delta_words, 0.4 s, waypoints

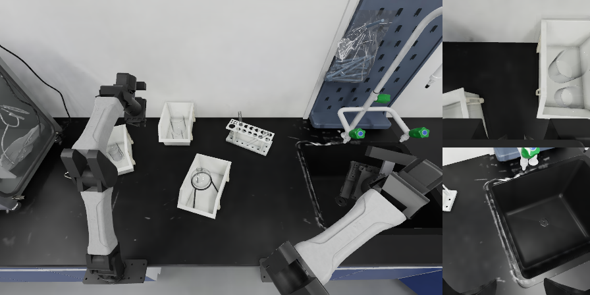R 390 565 276, 24 71 66, 94 0 -34, 62. L -344 631 628, -6 84 54, 100 5 3, 22. Camera 812, 0 78 62, 100 0 0

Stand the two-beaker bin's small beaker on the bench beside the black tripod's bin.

R right 0 close 1 L right 81 down 23 away 37 tipaway 6 cw 6 tipright 3 open 1
